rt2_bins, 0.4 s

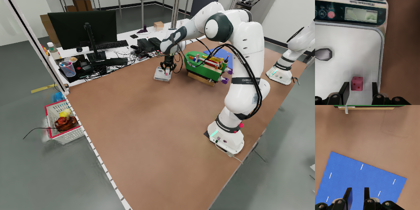R 488 -275 380, 4 1 -100, 97 23 4, 22. L 626 401 67, -3 -1 -100, -72 -69 3, 38. Camera -50 1170 752, 47 -48 -74, -66 -75 7

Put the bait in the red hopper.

0 128 128 128 128 128 128 192 128 128 128 127 128 128 147
